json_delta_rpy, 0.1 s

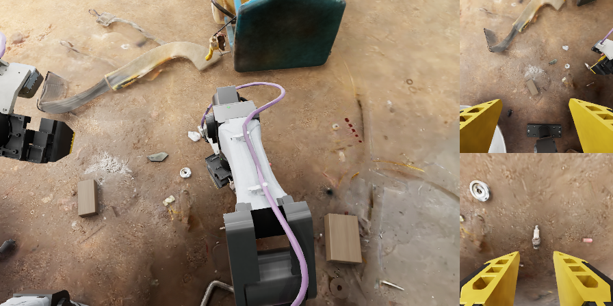R 378 -39 64, 2 2 -100, 71 -70 0, 45. L 267 261 304, 45 2 -89, 4 -100 0, 93. Camera 101 -106 744, 43 12 -89, 26 -97 0

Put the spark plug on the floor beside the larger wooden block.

{"right": {"position": {"x": 0.0, "y": 0.1, "z": 0.4}, "grip": 0.47}}
